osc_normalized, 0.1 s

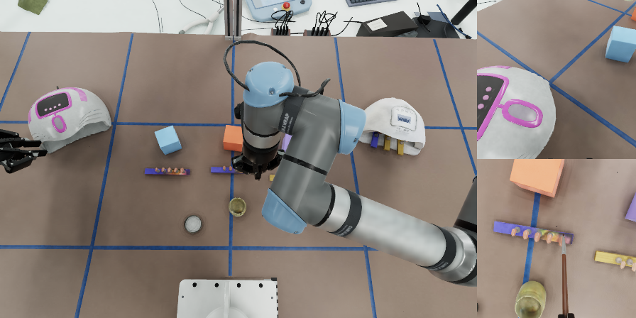R 383 -74 157, -18 -3 -98, 17 -99 0, 5. L 459 523 129, 39 -46 -80, -77 -64 0, 35. Camera 187 -15 796, 35 -2 -94, 0 -100 2

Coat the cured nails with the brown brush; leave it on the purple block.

[-0.004, 0.007, -0.022, 0.000, 0.000, 0.000, 1.00, 0.000, 0.000, 0.000, 0.000, 0.000, 0.000, 0.22]
